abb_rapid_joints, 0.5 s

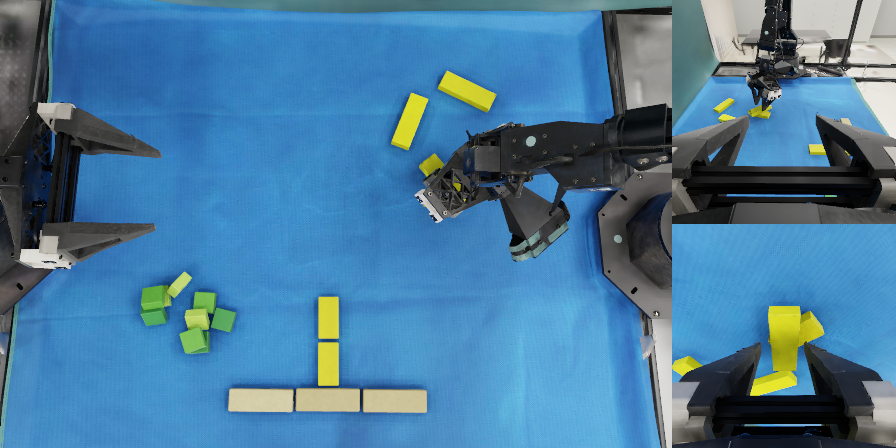R joints -11 2 44 -13 36 -130, 90 -168 39, 16 12 -98, -64 77 -1, 42. L joints 0 -54 70 -1 -11 0, 0 181 278, 0 -99 -10, -100 -1 1, 68. Camera -158 8 801, 23 -2 -97, 0 -100 2
T_ROB_R: MoveAbsJ [-10.6,2.2,43.9,-13.3,35.7,-130.0], vmax, fine, tool0;
T_ROB_R: g_MoveTo 41.9;
T_ROB_L: MoveAbsJ [0.2,-53.9,70.4,-1.3,-10.9,0.2], vmax, fine, tool0;
T_ROB_L: g_MoveTo 67.5;

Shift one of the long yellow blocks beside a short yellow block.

T_ROB_R: MoveAbsJ [-10.8,3.6,44.1,-14.0,34.1,-129.2], vmax, fine, tool0;
T_ROB_R: g_MoveTo 41.1;
T_ROB_L: g_MoveTo 67.6;
